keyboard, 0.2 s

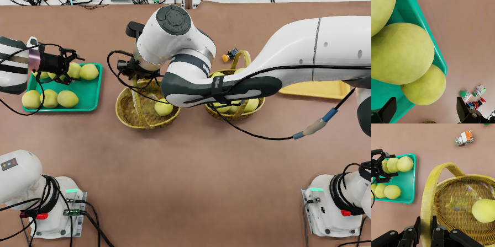R -181 660 415, -44 88 19, 90 44 6, 20. L -466 860 578, 64 72 25, 34 -56 76, 89. Camera 938, -1 94 35, 100 1 0

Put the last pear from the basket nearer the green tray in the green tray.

R> x20 L> d4 r7 s8 i5 e6
